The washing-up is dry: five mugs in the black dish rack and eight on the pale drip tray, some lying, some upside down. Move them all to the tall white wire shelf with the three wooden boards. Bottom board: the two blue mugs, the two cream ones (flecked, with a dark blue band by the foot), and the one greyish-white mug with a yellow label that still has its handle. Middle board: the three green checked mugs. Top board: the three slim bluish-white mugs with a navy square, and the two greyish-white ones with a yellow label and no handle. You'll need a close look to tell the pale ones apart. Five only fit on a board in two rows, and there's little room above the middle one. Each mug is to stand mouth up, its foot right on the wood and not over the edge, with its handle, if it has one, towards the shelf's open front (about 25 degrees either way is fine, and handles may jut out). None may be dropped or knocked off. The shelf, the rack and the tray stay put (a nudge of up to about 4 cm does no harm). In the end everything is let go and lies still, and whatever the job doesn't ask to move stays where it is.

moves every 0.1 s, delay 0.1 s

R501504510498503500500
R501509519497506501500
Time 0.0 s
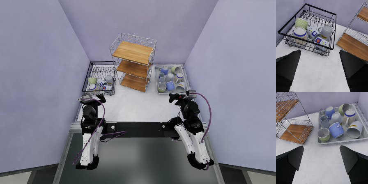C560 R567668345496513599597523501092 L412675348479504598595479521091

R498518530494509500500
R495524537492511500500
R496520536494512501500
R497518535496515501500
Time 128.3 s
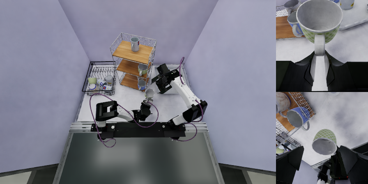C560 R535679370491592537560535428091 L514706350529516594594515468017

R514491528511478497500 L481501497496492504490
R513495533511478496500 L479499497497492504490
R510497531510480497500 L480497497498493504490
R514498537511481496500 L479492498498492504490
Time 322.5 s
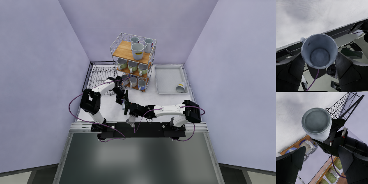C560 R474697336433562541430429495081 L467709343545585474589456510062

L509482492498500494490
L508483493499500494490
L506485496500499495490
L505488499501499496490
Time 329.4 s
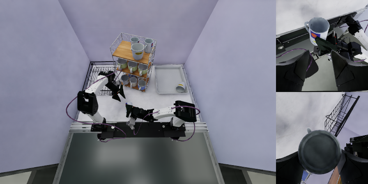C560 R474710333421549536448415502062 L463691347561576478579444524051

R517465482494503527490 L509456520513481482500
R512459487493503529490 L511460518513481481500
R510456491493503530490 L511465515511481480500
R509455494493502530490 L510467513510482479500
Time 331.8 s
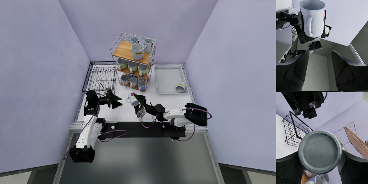C560 R483669337410470532541416536062 L466663328597508523501405531051

R492475504500498508490 L499496498506499499500
R493477503500498507490 L499495499506499499500
R494479500500498506490 L499495501506499499500
R495481500501498506490 L499494502506499500500
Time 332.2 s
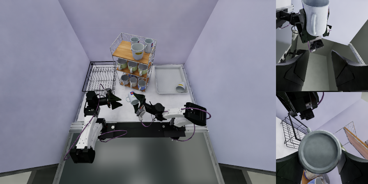C560 R482668338411468532543418538062 L466663327597507522500405531051

R496482500501498505490 L499494502506499500500
R496482500501498505490 L499494502506498500500
R496482499501498505490 L499494502506498500500
R496484499501499505490 L499495501505499500500
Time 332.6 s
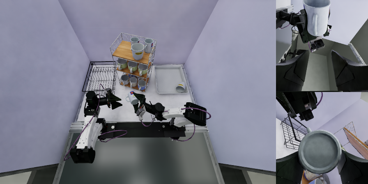C560 R482665338411466531544419538062 L466662327597506523499404529051

R497490499501499503490 L500496501503499500500
R499497499 L500498501
hold
R499502500
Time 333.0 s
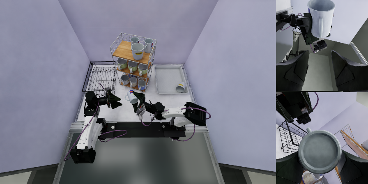C560 R481662338412463530546420537062 L466662328597506523499403526051

R500502500
hold
hold
hold
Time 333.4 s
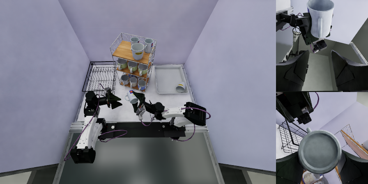C560 R481663338412464530546420537062 L466662328597506523499404526051

L505499504502499500500
L510500507503497501500
L516501511504497501500
L519502512503497501500
L517503514503496501500
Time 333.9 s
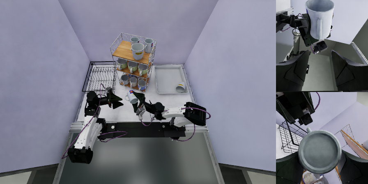C560 R481663338412464530546420537062 L469662328597506523500403525051

L515502514503495501500
L512500511503496501500
L511500509503497500500
L510499508503498500500
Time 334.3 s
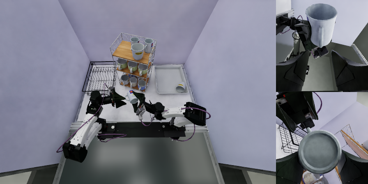C560 R481663338412464530546420537062 L473663330597507524501403526051

L508498506504498500500
L508498504503499500500
L508498503
L508498502502500500500
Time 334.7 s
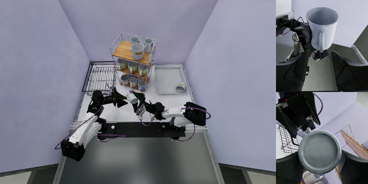C560 R481663338412464530546420537062 L476664331597507524501403525051

L505498503
L503497503
L501496502503500499500
L501495501503500499500
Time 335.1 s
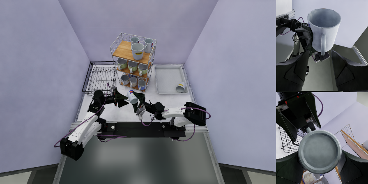C560 R481663338412464530546420537062 L477664331597508524501404526051

L501495501503500499500
L501496501
L501497501
L501498500
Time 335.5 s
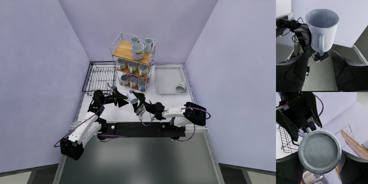C560 R481663338412464530546420537062 L477664332597507525501403524051

L501498499
hold
hold
hold
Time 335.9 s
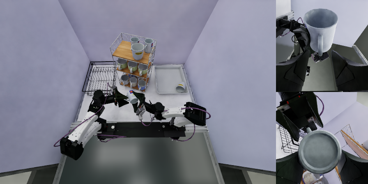C560 R481663338412464530546420537062 L478663331597507524501403524051

hold
hold
L500501500500500500460
L500501500500500500460
L500501500500500500461
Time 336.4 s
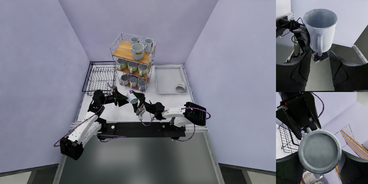C560 R481663338412464530546420537062 L478663332597507525501403524026

L500501500500500500488
L500501500500500500493
L500501500500500500493
L500501500500500500493
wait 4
R500500500500500500517
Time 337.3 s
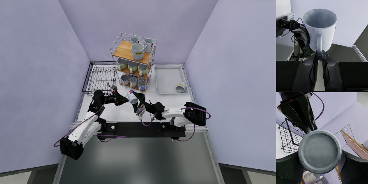C560 R481663338412464530546419537062 L478663332597506525500403524008

R500500500500500500517
R500500500500500500517
R499503501
R497507501
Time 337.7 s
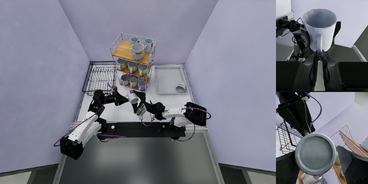C560 R482661338413461530548420537078 L478663332597507525501403525008

R497508501499500497500
R497508501499500497500
R506515498498500497500 L497497501502500502493
R516522495498500497500 L494494502504499503493
R528527494496501498500 L490492505507497505493
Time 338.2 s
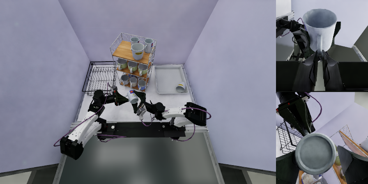C560 R483665337412465531545419538078 L478664332596508525502403525008

R538520495495502501500 L487486506511496505493
R532505497495502505500 L489483503511498504493
R532501508490505508513 L488481503514498505493
R531504518484508508513 L487481504515497507493
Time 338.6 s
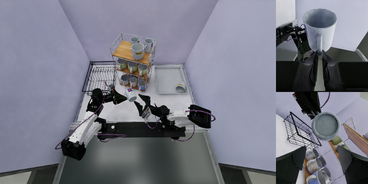C560 R492671335411467532544419539080 L474663335594511531505402519008

R526509519484508506510 L488483503514497506493
R529512523481509506500 L488481505515496507493
R530516526479510506500 L489481506516495508493
R524519523481508504500 L491483505514496507493
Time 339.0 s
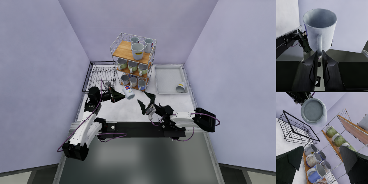C560 R502671341417464543554429545091 L470659338591513539511401507008

R527519526479510505500 L492480508515495509493
R527522527478510505500 L492482511515493510493
R523522523481508504500 L493484511512493509493
R527522526480510505500 L493482513514492510493
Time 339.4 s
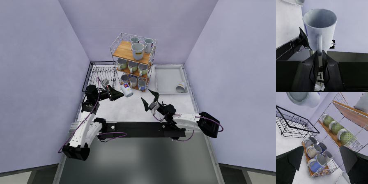C560 R509672347423466555562438548091 L469655340589513544518402495008

R527525526478510506500 L494483516514491511493
R522522521481508504500 L495485514512492510493
R527522522480509506500 L496481514514491511493
R527525523478509507500 L497480514514491513493
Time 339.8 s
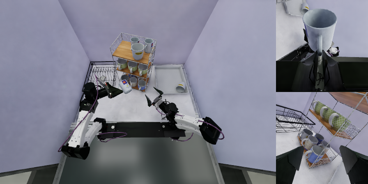C560 R519675355433470568571450549091 L467652345582517554529405486008

R521524519481508505500 L498482511512493510493
R524524520480508506500 L497478513514492512493
R524523519480508507500 L497478515515490513493
R520517515483507507500 L498481511512492511493
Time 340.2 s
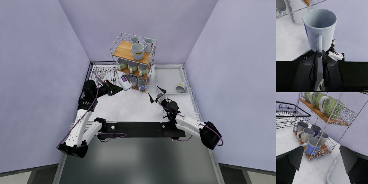C560 R527681362442479579579462548091 L467648348576520561540411479008

R524515516483508509500 L498476512514491512493
R523514516482507510500 L495476516515489513493
R532513520480510511500 L496470518517488515493
R536511522479512512500 L496466520519488516493
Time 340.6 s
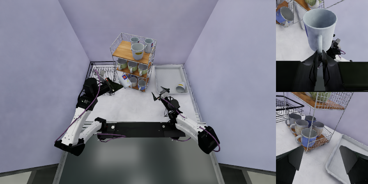C560 R538687368454489588587475542091 L468644351570523568552419474008

R532509519480511513500 L494465520519487517493
R531510517480510514500 L492465522518486517493
R531512515479510514500 L492464522518485518493
R532511514479511514500 L491463523518485517493
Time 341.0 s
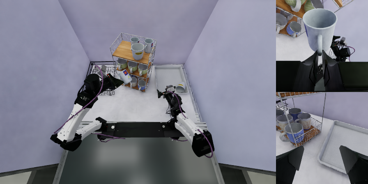C560 R549689373467499595594489532091 L469638355562524575565431468008

R532511513479511514500 L490461523519485517493
R532512512479511514500 L489460524519485517493
R533513511479511514500 L488456527519485517493
R533513510480511515500 L489454529519485516493
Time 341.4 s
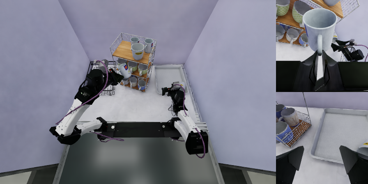C560 R563694378483517597598507516091 L470629362549523584581451466008

R532511508481511514500 L488453534518485516493
R531510507482510514500 L487454537518486515493
R520504505487507511500 L488462528514489511493
R518503505488506511500 L488466530513491510493
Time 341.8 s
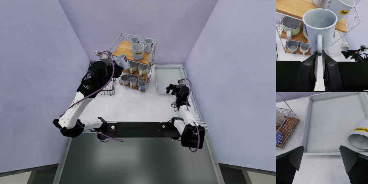C560 R574699380493532594598518501091 L469621371538519591589467469008

R518505505488506511500 L488466534513492509493
R519504505489507510500 L488464536513492508493
R524504506488509510500 L489468541513492507493
R524504505488509510500 L490471543512494507493
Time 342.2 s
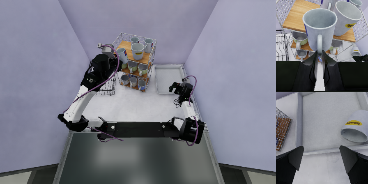C560 R583703381499545590596526488091 L468618383529517594595481474008

R522503506489508510500 L490470540512495505493
R524504506488508510500 L491470543512496504493
R524506505488509511500 L493472542512497504493
R522505506488508510500 L495473538512499503493
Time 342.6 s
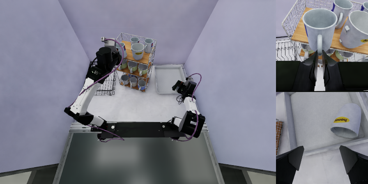C560 R590705383502554584592531477091 L465618395522517596597489480008

R524507506487510511500 L495476540511499503493
R522508506487510511500 L495478537510500503493
R519507505489509510500 L496476531510500502493
R518508505489509509500 L496476526510500501493
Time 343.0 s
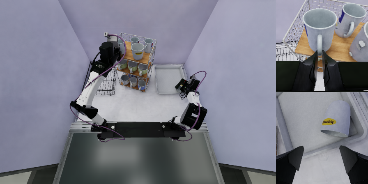C560 R598708385505564577587535465091 L464619407519517597598496482008

R515507505490508508500 L497476521510501501493
R514505507491508507500 L498473518510501500493
R512503505493507505500 L497472515510501499493
R510503504493506505500 L497473512510500499493
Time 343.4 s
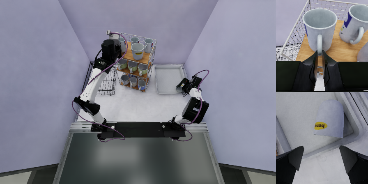C560 R602711387505571570582538456091 L463621414518517597598500482008

R510502504494506504500 L497475510509500498493
R510502506494506504500 L497475510509500498493
R510502505494506503500 L497474510509500498493
R509502505495506503500 L497474508509500498493
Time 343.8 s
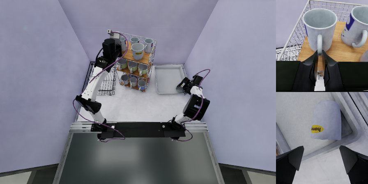C560 R604713388504575566578539451091 L463622417517518597598502482008

R509502506495506502500 L497473504509500497493
R508501505496505502500 L497472502509501497493
R506499504497504501500 L497471501509501497493
R505498502498503500500 L497471501509501497493
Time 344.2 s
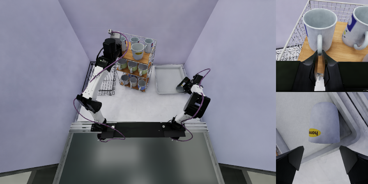C560 R605715389504577563576539448091 L463622418518517597598502482008

R504496501498503500500 L497473501509500497493
R504496502 L499482501506500498493
R504496502 L500492501503500499493
R504497502
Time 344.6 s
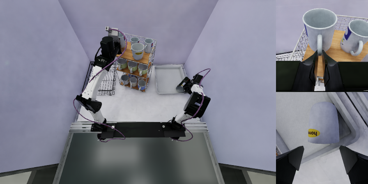C560 R605714389505578563575538447091 L463615419518509598598501482008

R502499501
R501502499 L500503500
L500503500
L500503500
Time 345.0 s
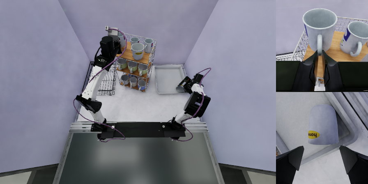C560 R606714389506579562574538445091 L463614419518509598598501482008

L500503500
L500503500
L500503500
L500503500
L500503500
L500503500
L500503500
L500503500
L500503500
L500503500
L500503499
L500503500
L500503500
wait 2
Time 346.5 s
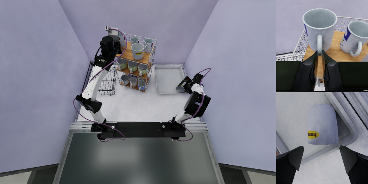C560 R606714389506579561574538445091 L463615419518509598598501482008

hold
hold
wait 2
R502504505502499499500 L501498505
R503509510503499499500 L502497511499501499493
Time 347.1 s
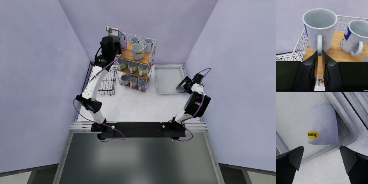C560 R606714390506579561574538445091 L463615419518509598598501482008

R504514511 L504496520
R503519509 L505496528500501498493
R502520508 L505504530
R500519507 L505511527
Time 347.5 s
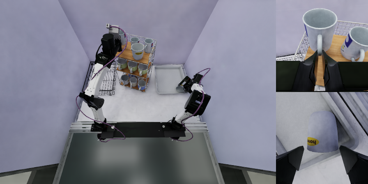C560 R608717393507577564575538446091 L464614425518509598598501482008

R499515505 L504510518
R499515505 L503507511
R498515506 L502502505503501498493
R497514505 L500497502504501497493
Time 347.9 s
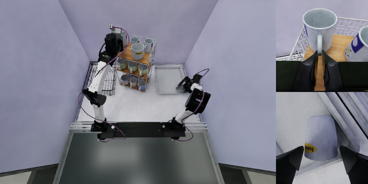C560 R609720395507577564575538446091 L465621431519512598598501481008

R496514505 L499499501504500497493
R495512505 L498490496505500497493
R494512505 L497492493503500498493
R494511503 L497494493
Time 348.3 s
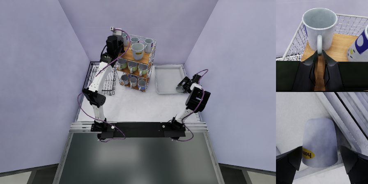C560 R610723397507576564575538446091 L466624433519511598598501481008

R494509501 L497497494
R495507499 L497499493
R495506499 L497501494
R494507498 L497501494
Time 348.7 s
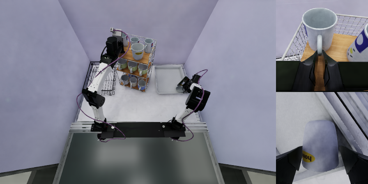C560 R610724398507576565575539446091 L466624432519509598598500481008

R494507498 L498501495
R494507498 L498501495
R496506497 L498501496
R498505496 L498501495
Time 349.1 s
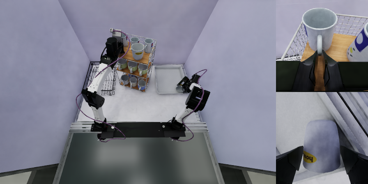C560 R609724398506576565575539447091 L465624432519508598598500481008

R499505496 L498501495
R499504496 L498501496
R499504496 L498501496
R499502498 L499501497
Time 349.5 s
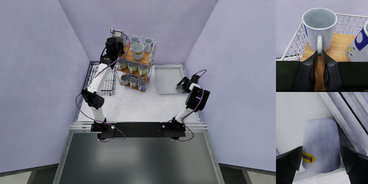C560 R608725398506577564575538446091 L465624431519508598598500481008

L499501498
hold
hold
hold
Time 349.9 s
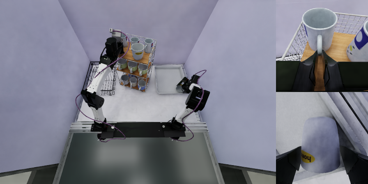C560 R608726397506577563575538446091 L465624431519509598598500481008

hold
R500499500499500501460 L500501500499500500514
R500499500499500501460 L500501500499500500514
R501499500499500500460 L500501500499500500513
R501499500500500500460
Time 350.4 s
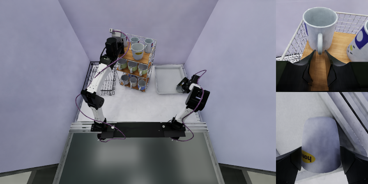C560 R608725397506577563575538446083 L465625431519510598598500481020

R501499500500500500460 L500498501
L500497501
L500496501
L501497501
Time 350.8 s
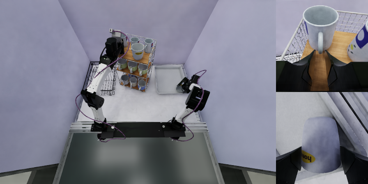C560 R608725397506577563575538446083 L465624430519510598598500481021

hold
L501503502
L501503502
L501503502
L501503502
L501503502
L501503502
L501503502
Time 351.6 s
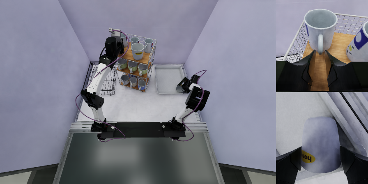C560 R608725397506577563575538446083 L465623430519509598598499481021

L501503502
L501503502
L501503502
L501503502
L501503502
L501502501
hold
